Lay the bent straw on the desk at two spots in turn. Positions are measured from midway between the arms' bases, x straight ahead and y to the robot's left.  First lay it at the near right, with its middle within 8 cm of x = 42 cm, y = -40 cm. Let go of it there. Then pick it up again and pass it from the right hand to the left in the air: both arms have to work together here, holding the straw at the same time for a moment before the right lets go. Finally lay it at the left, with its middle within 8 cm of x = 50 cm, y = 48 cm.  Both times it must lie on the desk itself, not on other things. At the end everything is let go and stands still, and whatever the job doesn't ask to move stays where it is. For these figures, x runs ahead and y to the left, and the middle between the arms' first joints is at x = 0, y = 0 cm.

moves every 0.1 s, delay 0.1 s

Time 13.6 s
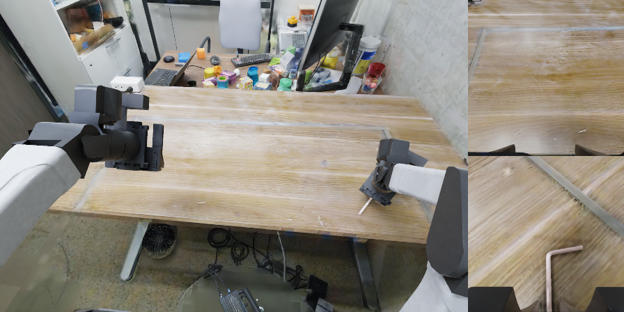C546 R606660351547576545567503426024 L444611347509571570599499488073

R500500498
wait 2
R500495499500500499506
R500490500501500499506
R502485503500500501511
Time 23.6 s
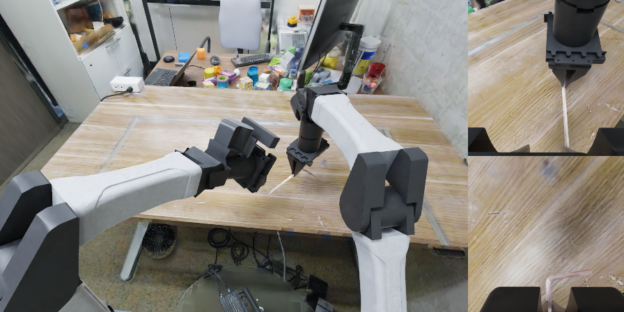C546 R543642360512599511561501421003 L516630351561561551565500424037

R494496503501504499500 L516504502502505499500
R494496503501503499500 L517504502502506500500
R493496503501503499500 L517504502501505500500
R494496503501503499500 L516503502501505500500
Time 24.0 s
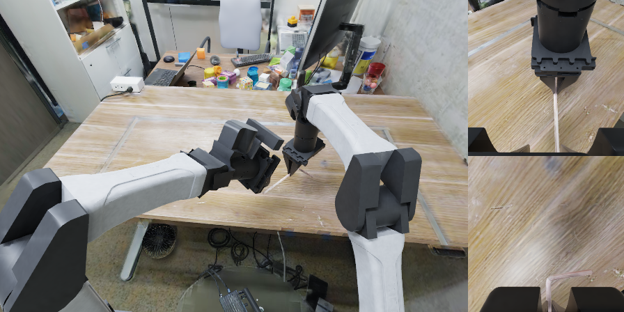C546 R541642360512599510560501420003 L519630351563560550562501422037

R497496504501503499500 L512503501501504500500
R500496504501503499500 L509503501501503500500
R502496504501502499500 L508503501501503500500
R502496504 L508503501
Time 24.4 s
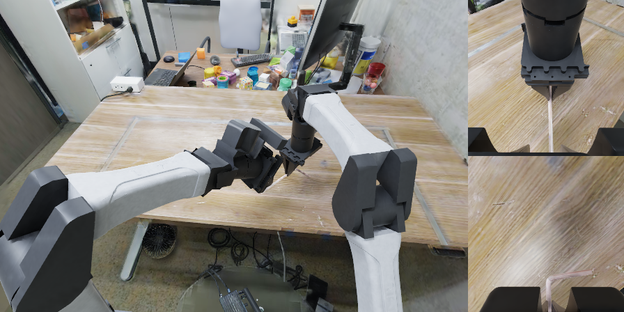C546 R539641360512599510560500420003 L520630351563560550561501421037

R502496504 L507504500
R502497504 L506504500
R502498502 L504502500
L502500501
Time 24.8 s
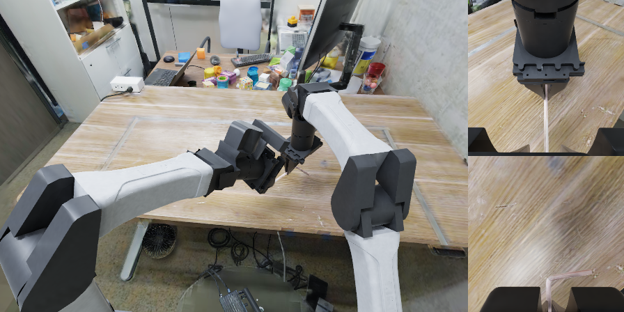C546 R539640361513599511559501419003 L522631351564560548559501420037

hold
hold
hold
hold
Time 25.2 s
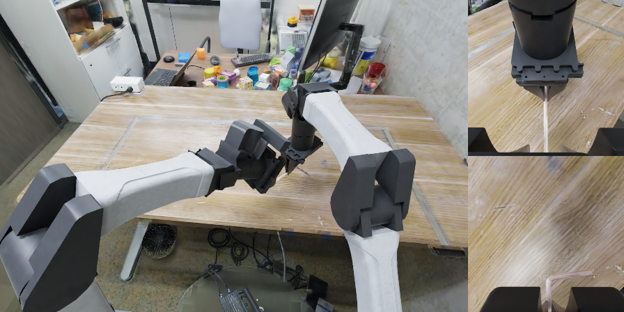C546 R540641361513599510559500419003 L522631351565559548559501419037

hold
L500503500499500500495
L500506500498499501495
L501511501497499502495
L501514501497499502500
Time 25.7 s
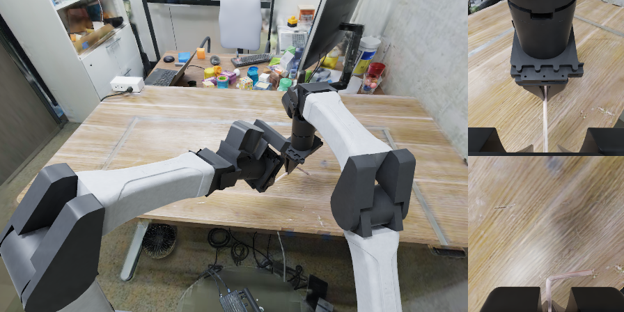C546 R540641361513599510559501419003 L523632352564560548559501419031

L501513500497499502500
L500512500497499502500
L500510500497498502500
L501509500497498502500
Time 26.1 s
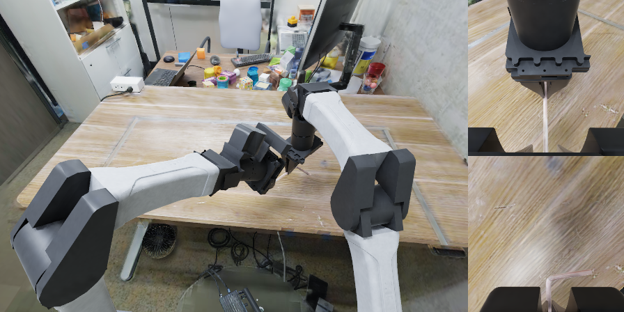C546 R540641361513599510559500419003 L523636352563562546559500419029

L500509499498498502500
L500510499497498502500
L499511499497498503500
L498510500497498502495
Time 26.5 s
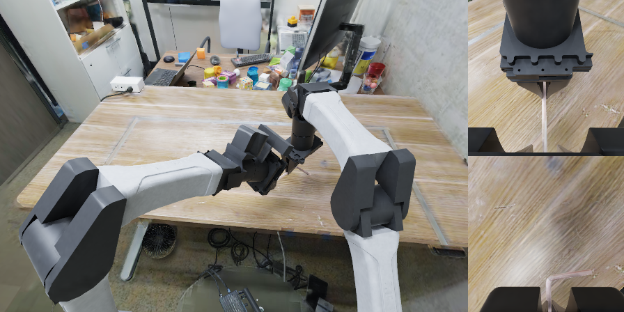C546 R540641361513599510559500419003 L524638353563563546559500419029

L497507499498498502495
L497504498498498501495
L497504498498498501495
L497504498498498501495
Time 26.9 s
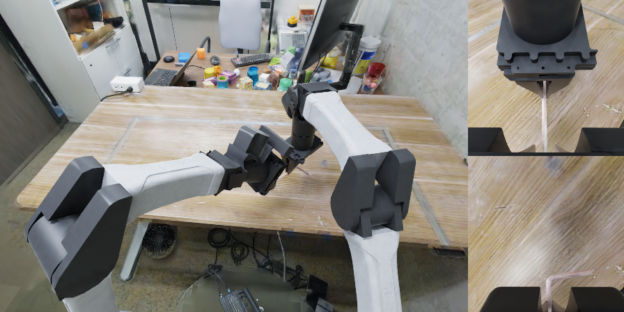C546 R540641361513599510559501419003 L524638353563563545559500419016

L497504498498498501495
L497504498498498501495
L497503498498498501495
L497503498498499501496
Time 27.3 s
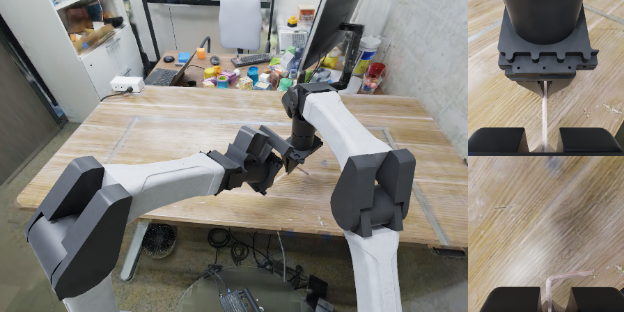C546 R540641361513599510559501419003 L524638353562564546560500420008

L498503498499499501495
L498503498
L498503498
L498503498
L498503498499500501508
L498503498
L498502498
L498503498
L499503498
L498503498
L498502498
L499502498
L499502498
L499502498
L499502498
L498502498
L498502498
L499502499
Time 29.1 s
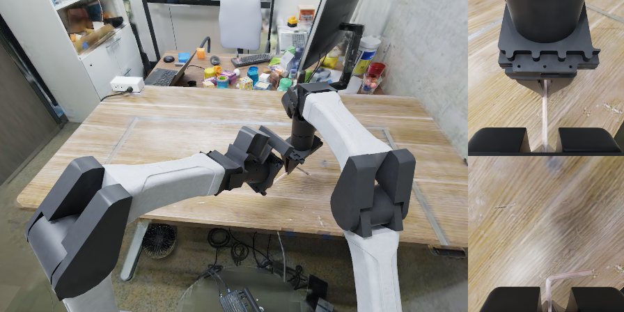C546 R539641361513599510559501419003 L524639353562564546560500420003

L499501499
hold
hold
R500500500500500500529 L500501500500500500505
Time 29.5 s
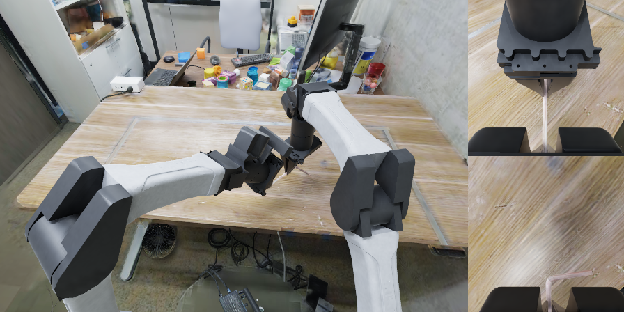C546 R539641360513599510559500419003 L524639352561565546560500420003

R500500500500501500529
R500500500500501500518 L501499501
L504493505503500498500
L506491506504500497500
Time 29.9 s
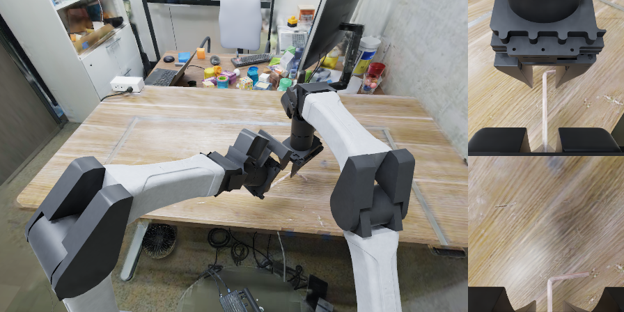C546 R539641361513599510559501419032 L522641351559568544560499420003

L506491506503500497500
L506491506503500497500
R501494500502500500500 L505492506503500497500
R501488499503499500500 L505492505503500497500
R507480496505497499504 L497494506502499498500
